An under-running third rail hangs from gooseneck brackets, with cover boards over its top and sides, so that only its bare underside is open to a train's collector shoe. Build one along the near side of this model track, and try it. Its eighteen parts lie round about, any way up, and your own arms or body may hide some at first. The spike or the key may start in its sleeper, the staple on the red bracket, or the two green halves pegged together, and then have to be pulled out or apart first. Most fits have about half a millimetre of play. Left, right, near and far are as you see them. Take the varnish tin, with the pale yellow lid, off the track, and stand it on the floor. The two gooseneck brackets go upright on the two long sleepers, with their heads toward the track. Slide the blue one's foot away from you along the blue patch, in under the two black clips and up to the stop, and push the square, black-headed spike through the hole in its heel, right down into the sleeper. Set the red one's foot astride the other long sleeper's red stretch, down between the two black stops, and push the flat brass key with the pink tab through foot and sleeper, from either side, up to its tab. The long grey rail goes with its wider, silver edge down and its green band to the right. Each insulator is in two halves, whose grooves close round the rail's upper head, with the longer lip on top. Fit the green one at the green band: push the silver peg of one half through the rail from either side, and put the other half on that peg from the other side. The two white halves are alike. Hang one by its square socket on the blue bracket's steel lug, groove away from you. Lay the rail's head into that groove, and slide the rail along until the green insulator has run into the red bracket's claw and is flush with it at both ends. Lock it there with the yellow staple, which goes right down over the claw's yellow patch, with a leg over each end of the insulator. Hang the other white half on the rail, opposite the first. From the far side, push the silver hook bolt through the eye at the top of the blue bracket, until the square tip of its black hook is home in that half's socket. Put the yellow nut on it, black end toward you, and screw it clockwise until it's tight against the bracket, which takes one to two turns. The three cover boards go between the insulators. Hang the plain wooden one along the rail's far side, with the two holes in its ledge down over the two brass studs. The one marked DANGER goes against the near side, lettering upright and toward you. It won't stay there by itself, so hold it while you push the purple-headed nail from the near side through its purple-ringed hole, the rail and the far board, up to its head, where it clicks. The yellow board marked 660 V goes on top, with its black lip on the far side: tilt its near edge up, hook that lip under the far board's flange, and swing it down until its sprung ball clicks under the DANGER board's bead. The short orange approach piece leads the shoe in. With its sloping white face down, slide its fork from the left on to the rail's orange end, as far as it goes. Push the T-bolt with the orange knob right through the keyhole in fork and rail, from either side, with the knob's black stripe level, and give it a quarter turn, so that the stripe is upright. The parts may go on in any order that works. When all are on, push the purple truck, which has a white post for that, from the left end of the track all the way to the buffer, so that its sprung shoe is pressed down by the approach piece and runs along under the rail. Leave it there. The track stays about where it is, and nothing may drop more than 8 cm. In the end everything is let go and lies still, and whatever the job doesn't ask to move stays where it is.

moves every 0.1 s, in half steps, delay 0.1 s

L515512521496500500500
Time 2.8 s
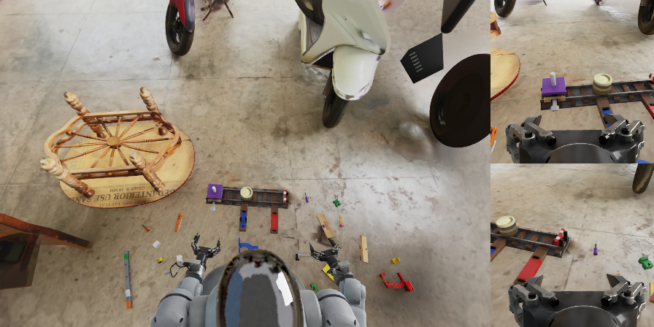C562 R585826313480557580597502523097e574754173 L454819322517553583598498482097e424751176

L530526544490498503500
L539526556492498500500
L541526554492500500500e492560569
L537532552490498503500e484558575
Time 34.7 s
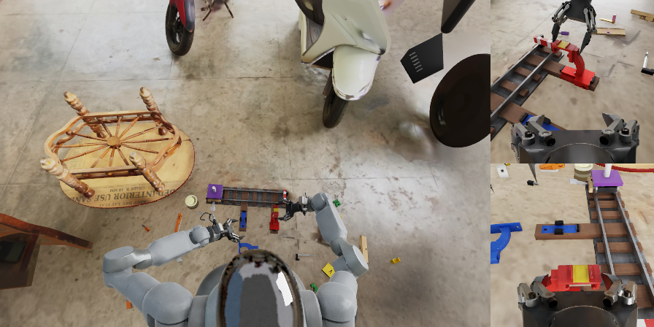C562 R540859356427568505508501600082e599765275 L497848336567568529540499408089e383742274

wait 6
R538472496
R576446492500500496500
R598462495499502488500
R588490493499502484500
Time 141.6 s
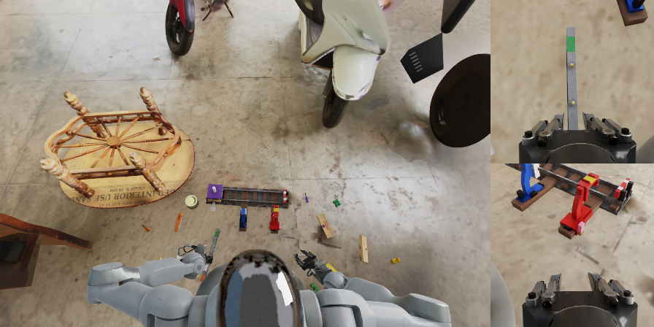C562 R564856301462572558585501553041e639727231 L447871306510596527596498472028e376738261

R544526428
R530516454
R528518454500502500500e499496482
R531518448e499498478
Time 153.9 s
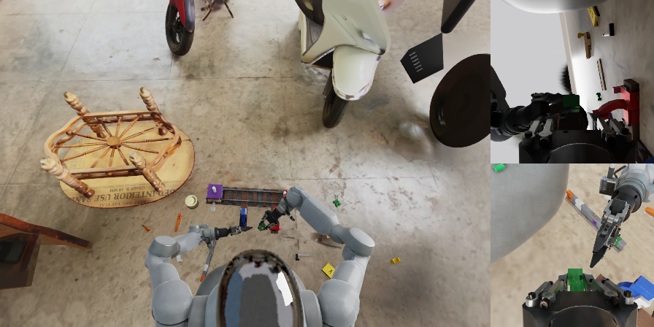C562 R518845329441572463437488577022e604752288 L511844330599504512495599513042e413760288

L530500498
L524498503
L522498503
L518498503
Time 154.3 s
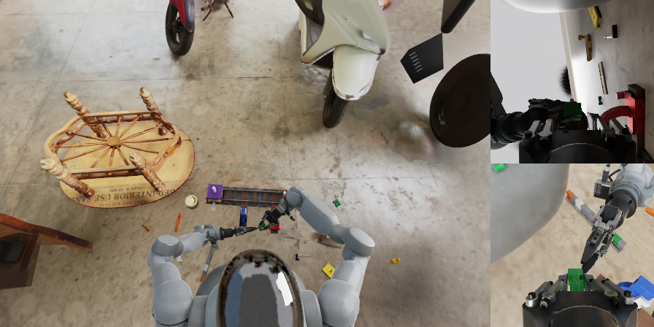C562 R518845329441572463437488577022e604752288 L516844329599505511494599512042e415761288

L516498505e508510492
L516498505e508510492
L512500505
L508502502
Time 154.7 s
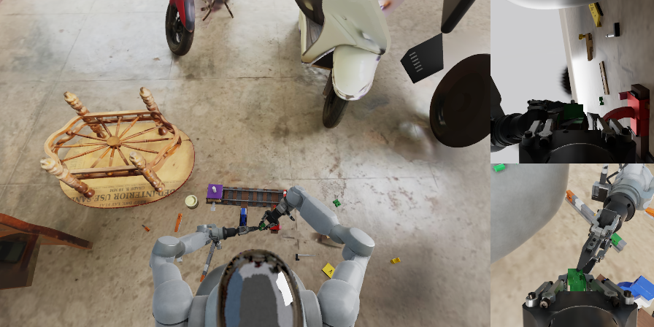C562 R518845329441572463437488577022e604752288 L519844330599504511494599513042e416762288

L506502502
L504500502500498500460
L502500502500498500460
L500500500500500498471
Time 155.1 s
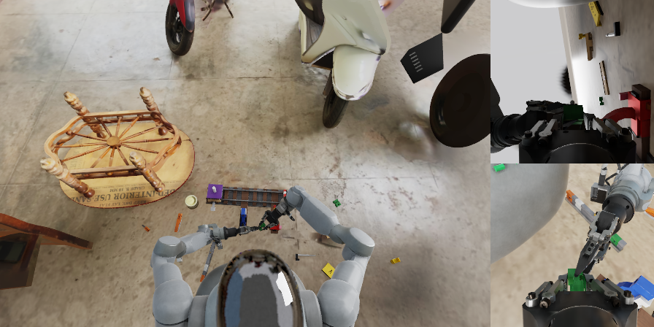C562 R518845328441572463437488577022e604752288 L520844330599504511494599513030e417762288

L500500500500500498471
L500500500500500500471
hold
hold
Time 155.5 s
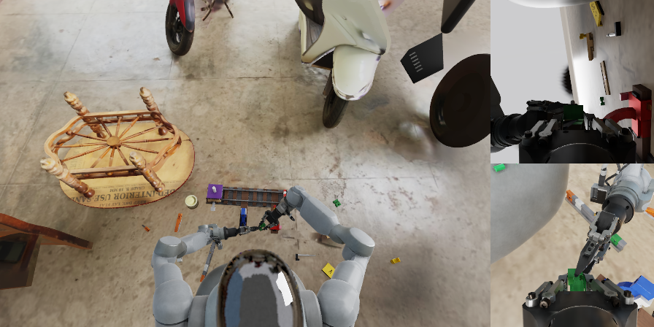C562 R518845328441572463437488577022e604752288 L520844330599504511495599513030e418763287

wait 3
R500500500500500500514
R500500500500500500511
R500500500500500500509
hold
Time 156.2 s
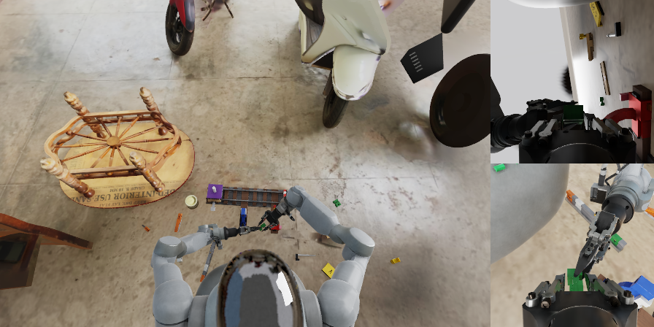C562 R518845328441572463437488577031e604752288 L521844330599504511495599513030e417763287

hold
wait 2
R513484509
R527468517
R535458524
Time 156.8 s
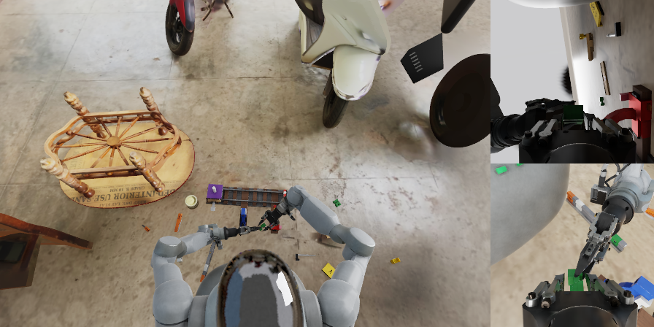C562 R520842330441572463437488577031e605751288 L521844330599504511495599513030e417763287

R535458522
R521474513
R508490506e508486506
Re504490506
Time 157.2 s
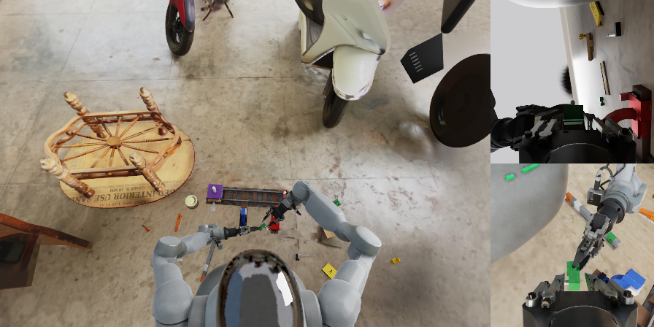C562 R524836333441572464438488577031e608748289 L521844330599504511495599513030e417763287

hold
hold
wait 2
R527492513504500496500 L488498503490496501490
R553484525506502492500 L478498505478492503490
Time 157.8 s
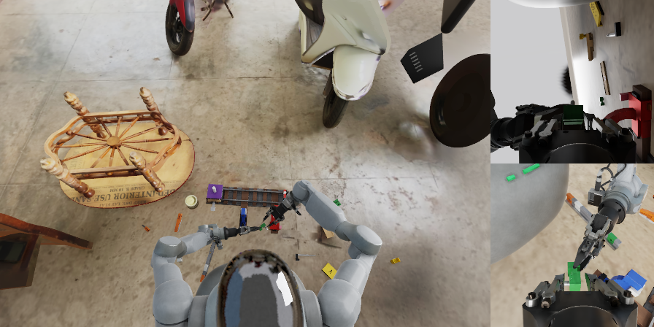C562 R525836333441572464437488577031e610746289 L520844330599504512494599510030e416762287

R566484531508504492500 L476496503476492503490
R565500527509504487500 L484490501478494501490
R567516522509504483500e526472495 L486490501478494499490
R567520522509506483500e524474495 L482492501478492501490
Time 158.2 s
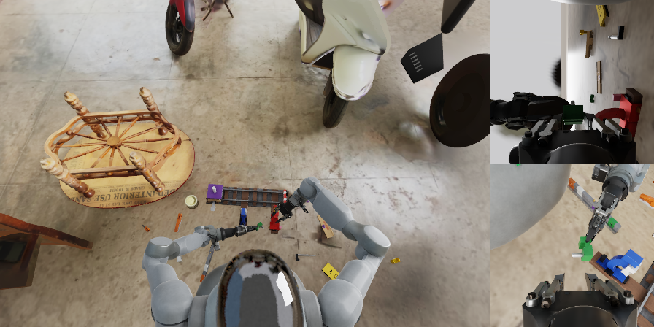C562 R538835339447579470439488578031e614742288 L515843331598509517492599492030e409759286

R549518511505504488500 L488496501486496501490
R549518511507504488527 L490492501486496499490
R557520519511504483527 L486494505480494501490
R571522520511506481518 L480494501478494503490
